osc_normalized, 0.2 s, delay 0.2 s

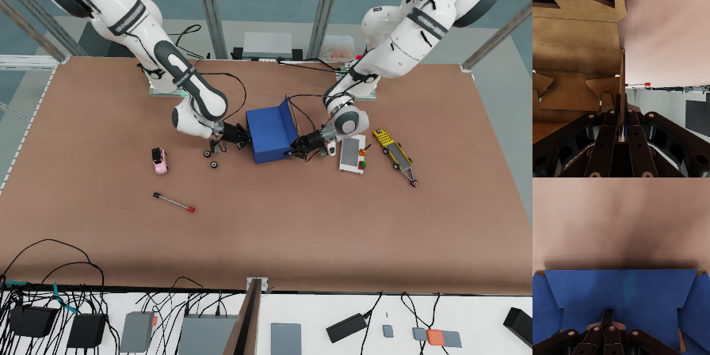R 369 -44 75, -14 69 -71, -98 -21 -1, 0. L 429 117 71, 22 -86 -45, 96 27 -4, 4. Camera 839 28 932, -32 0 -95, -2 100 1

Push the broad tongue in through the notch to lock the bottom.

[0.025, -0.113, 0.183, -0.031, -0.013, 0.001, 1.00, 0.001, 0.002, -0.002, 0.005, 0.001, 0.001, 1.00]
